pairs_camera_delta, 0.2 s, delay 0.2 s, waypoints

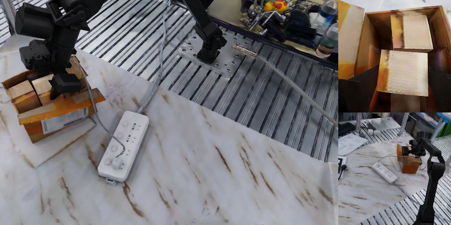R -320 -66 732, -47 73 49, -60 -68 43, 64. Camera 690, 9 -60 -80

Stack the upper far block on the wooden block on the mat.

position x=+1 y=-6 z=-8 rotation rx=+0.0 ry=-0.1 rz=-0.3 grip=-16
